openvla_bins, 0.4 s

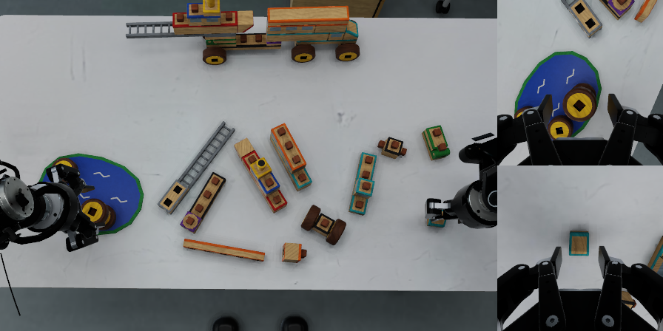R 376 97 942, -1 24 97, -100 -9 1, 49. L -276 75 886, 19 9 98, 31 94 -14, 66. Camera 1005, 0 -26 -97

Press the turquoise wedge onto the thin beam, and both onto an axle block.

131 129 137 124 132 136 139 128 128 128 128 128 128 193
